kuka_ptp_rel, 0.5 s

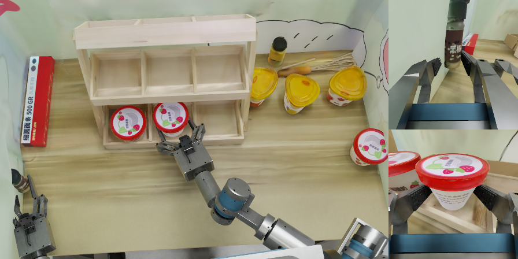R joints 111 -98 -138 -70 -39 38 56, 517 44 48, 87 26 -42, 29 -96 -1, 81. L joints 116 106 66 85 -149 -22 -22, 387 472 50, 93 27 -25, 27 -96 0, 41. Camera 59 40 1277, 32 -5 -95, -14 -99 0

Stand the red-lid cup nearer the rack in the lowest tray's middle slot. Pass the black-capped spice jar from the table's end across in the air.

R: PTP_REL {A1 1.52, A2 0.32, A3 -2.44, A4 0.96, A5 0.07, A6 1.03, A7 2.80}
R: GRIP(75.5)
L: GRIP(35.1)
